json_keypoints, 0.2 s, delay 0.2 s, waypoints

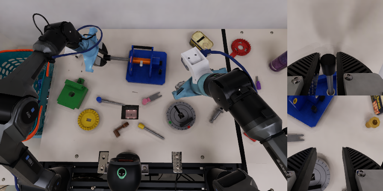R 320 -174 148, 41 8 -91, 43 -90 11, 41. L 469 150 48, 22 -26 -94, 96 -10 25, 24. Camera 109 -27 685, 29 1 -96, 1 -100 -1
{"right": {"points": [270.2, -183.6, 256.6, 306.5, -146.1, 144.2, 332.8, -200.9, 151.1]}, "left": {"points": [442.9, 181.9, 160.6, 490.4, 148.0, 53.4, 448.1, 152.3, 42.3]}}

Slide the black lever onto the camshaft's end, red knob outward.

{"right": {"points": [236.6, -232.7, 255.0, 278.6, -190.9, 145.3, 285.5, -258.1, 143.2]}, "left": {"points": [442.9, 181.0, 160.5, 478.4, 149.0, 50.1, 459.2, 151.0, 45.1]}}
